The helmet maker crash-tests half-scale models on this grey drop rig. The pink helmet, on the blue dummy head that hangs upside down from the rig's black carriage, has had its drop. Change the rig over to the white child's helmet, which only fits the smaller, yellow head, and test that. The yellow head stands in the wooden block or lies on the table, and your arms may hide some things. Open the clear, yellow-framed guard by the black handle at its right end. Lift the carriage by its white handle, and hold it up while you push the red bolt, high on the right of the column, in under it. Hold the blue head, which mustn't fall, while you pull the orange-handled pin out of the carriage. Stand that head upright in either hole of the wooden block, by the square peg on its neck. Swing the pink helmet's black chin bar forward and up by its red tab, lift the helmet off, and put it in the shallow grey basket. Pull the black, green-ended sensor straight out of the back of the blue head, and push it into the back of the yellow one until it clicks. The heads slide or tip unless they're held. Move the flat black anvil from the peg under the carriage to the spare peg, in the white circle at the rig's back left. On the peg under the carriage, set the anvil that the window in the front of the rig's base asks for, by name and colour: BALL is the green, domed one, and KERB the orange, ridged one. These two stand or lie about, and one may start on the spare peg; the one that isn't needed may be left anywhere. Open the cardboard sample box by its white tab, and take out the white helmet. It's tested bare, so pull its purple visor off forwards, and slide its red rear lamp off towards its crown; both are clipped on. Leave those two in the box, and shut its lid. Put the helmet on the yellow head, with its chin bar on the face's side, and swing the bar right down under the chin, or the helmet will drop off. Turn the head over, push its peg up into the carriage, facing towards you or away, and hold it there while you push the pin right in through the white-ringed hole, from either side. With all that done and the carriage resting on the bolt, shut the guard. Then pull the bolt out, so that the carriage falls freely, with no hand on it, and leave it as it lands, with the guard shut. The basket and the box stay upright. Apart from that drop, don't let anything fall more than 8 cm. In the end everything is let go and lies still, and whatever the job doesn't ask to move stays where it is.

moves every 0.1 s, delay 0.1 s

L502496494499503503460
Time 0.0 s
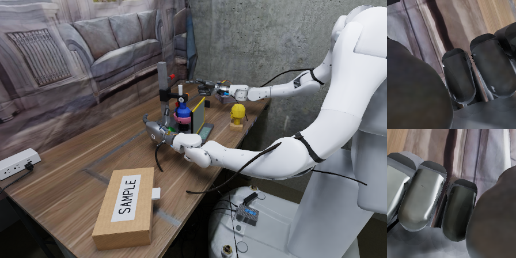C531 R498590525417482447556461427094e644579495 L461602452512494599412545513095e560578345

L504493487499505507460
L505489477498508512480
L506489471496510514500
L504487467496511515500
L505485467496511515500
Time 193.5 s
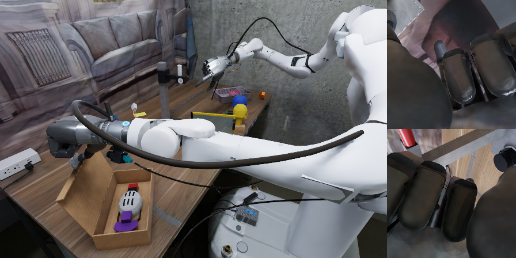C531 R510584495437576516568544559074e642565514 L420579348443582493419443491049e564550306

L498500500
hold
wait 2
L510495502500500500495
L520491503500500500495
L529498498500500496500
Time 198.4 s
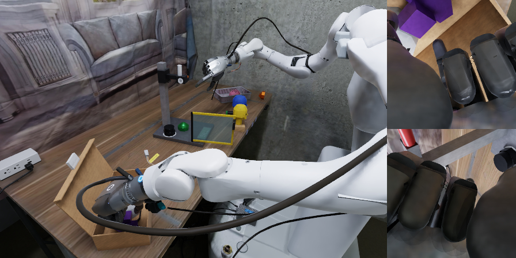C531 R510584495437576516568544559074e642565514 L452626340500600500401500489046e572549302

L499508501
L500508500
L500508500
L500509501
L501507501
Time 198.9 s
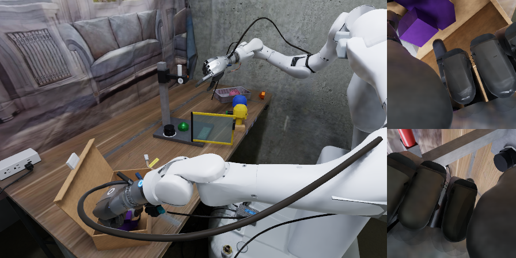C531 R510584495437576516568544559074e642565514 L452629340500600500401500489046e571550303

L501503501
hold
hold
hold
L500500500500500501460
L500500500500500501460
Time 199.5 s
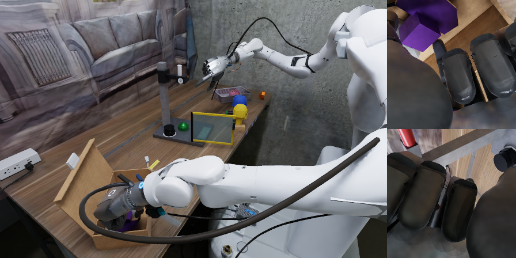C531 R510584495437576516568544559074e642565514 L452630340500600500401500489022e571550303

L500501501500500500480
L500500501500500500480
L500500501500500500480
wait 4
R503494499497499497516 L501488500
R505488498494498494516 L501476500
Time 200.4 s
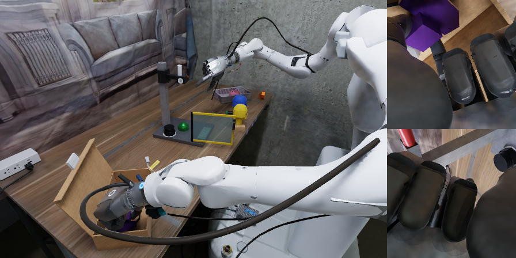C531 R511583494438577514568544558082e640563515 L452629340500600500401500489023e571550302

R507479500491496491509 L498465500
R508474501489495489500 L496460500
R509472502488494488500e480463523 L503458504500501505490
R509474502488494487500e483458525 L510457507499501508490
R510477502489494486500 L525463514497500513490
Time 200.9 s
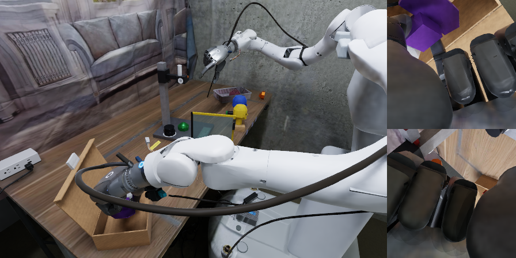C531 R516570492453588490571544556090e631551522 L454612341495600499401495490023e578546299

R510478500489494486500 L534467519496500518490
R509477499489495485500 L543471526497501519490
R508476498489496485500 L544472527497501519490
R507477495490497484500e484462509 L545472531497501519490
R507478494490498483500e486464507 L547475535498502517490
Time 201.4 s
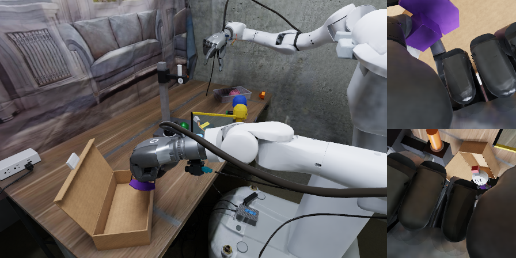C531 R521555489478591465575539553090e622535527 L471595351461591490409460491023e599547295

R505483493493499484500 L540480533499502513490
R503488493495500487500 L533485528499501510490
R503488491495501488500 L528486525499501509490
R502492495497501492500 L520492519500501505490
R500492487498502493500 L518491519500501505490
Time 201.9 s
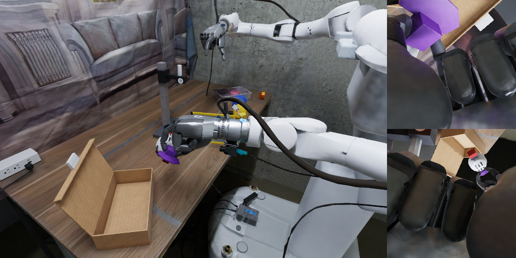C531 R523546484497589454582529549090e619524529 L486586363444582489418443494023e608548296

R498487479497505491500 L519485521499501507490
R500483472497506491500 L523483529499501507490
R501489480499503494500 L516490521500501504490
R500495476501505498500 L514491522501501503490
R496499470503509500500 L515485524499500505490
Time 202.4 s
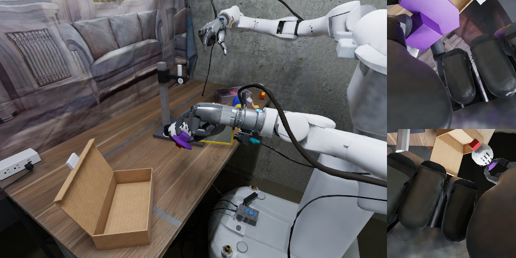C531 R520541475502587451590520539090e624522531 L494580371435575486425434496023e608552298

R499498462503509501500e519503505 L518481531499501505490
R501498472502505501500e510505502 L513490522
R501502475503505503500 L511489521501500501490
R497505473504508505500 L512483526499499503490
R500507465505508506500 L513479532500500503490
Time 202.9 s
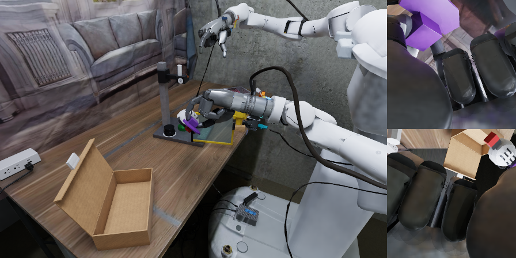C531 R518541461491590457594523526090e630522533 L501571383430569483430429498023e609560305

R502505475503505504500 L509488522
R503506476503504505500 L507486522500500500490e509521524
R499509476505507507500 L508481527499499500490e509528534
R503511468505506508500 L508477532500498500490
R504509477503503504500 L505484522
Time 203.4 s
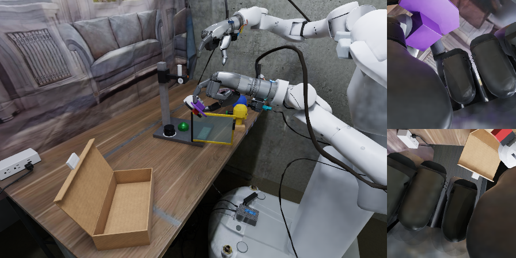C531 R516544449474591467593532517090e632525533 L506563395430569479430428499023e613572318

R504512474503504506500 L504487520
R500514471506508510500 L505484521499499500490
R507515467504504507500 L504485520
R508515469503503506500 L502491512
R502514477504505507500 L501497504
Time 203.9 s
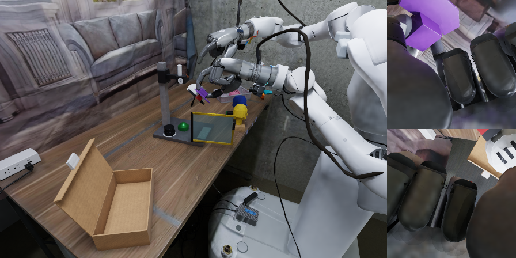C531 R515548438458588478589545510090e627532530 L508558404431569479430429498023e613579329

R506515474503503505500 L500498500
R505514479502502503500 L500498500
R504511486501502501500 L500498500
R503509489501502501500 L499498500
R502507491501502502500 L499498500
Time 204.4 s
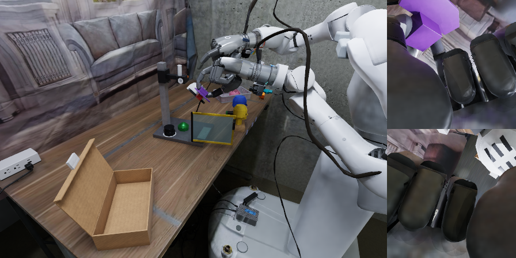C531 R516551430450585485585552508090e620538525 L508558404431569479430429498023e613580330

R502508490501501501500
R502509491501501501500
R501507492501502502500
R502508493501502501500
R502508494
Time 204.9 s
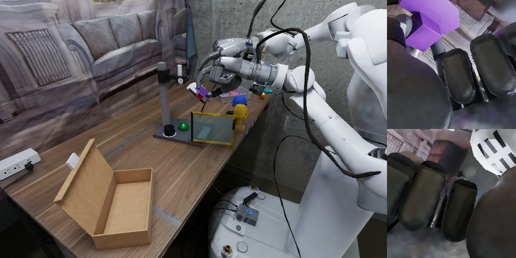C531 R516553426445583488583556507090e616542522 L508558404431569479430429498023e613580330

R501506498
R500503500
R500502500
R500502500
R501502501
R501502501
R501502500
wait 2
